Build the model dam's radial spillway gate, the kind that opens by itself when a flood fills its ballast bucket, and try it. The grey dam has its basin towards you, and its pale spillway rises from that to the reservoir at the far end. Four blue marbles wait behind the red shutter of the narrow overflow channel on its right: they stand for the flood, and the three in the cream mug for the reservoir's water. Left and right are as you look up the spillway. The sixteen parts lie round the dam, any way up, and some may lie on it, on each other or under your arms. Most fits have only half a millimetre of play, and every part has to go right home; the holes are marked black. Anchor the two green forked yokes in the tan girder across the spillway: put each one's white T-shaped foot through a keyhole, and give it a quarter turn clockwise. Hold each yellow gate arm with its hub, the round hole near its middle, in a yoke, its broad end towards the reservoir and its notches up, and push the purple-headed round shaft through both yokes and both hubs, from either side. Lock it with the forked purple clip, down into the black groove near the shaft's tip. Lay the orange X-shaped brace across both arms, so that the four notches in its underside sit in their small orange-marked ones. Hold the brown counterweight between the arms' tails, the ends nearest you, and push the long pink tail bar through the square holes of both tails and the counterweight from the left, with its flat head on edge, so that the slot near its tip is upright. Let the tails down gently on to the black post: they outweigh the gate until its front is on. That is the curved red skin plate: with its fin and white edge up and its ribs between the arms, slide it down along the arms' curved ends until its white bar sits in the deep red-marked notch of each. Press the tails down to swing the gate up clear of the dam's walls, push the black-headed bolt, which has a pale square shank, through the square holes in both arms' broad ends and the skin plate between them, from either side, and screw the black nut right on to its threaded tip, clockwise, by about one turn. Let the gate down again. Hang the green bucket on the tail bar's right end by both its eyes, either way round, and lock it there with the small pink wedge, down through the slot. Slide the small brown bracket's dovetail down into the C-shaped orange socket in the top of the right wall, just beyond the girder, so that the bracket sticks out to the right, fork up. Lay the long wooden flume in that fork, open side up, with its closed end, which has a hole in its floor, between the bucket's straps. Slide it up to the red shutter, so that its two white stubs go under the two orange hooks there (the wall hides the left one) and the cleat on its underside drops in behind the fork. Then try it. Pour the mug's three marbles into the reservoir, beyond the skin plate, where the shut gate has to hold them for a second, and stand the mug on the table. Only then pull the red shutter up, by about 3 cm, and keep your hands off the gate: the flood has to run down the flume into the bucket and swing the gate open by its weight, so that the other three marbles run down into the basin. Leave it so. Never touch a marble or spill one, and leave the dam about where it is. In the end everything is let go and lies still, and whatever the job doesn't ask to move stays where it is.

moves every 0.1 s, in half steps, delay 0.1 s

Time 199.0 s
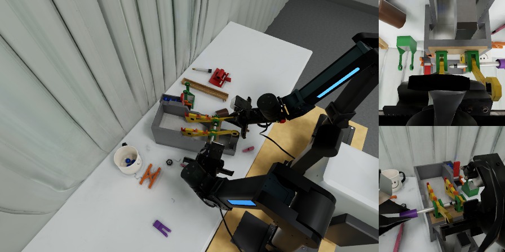C559 R534684371418552523473500404008 L517690340512547587405480524020

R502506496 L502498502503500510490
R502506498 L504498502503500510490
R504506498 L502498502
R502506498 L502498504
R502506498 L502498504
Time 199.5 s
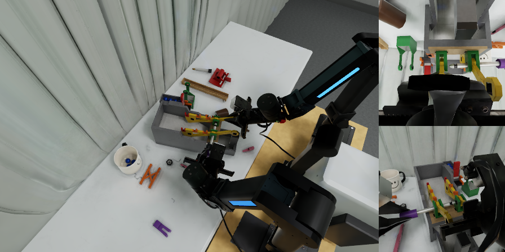C559 R534684371418552523473500404008 L518690340510546588406476523020

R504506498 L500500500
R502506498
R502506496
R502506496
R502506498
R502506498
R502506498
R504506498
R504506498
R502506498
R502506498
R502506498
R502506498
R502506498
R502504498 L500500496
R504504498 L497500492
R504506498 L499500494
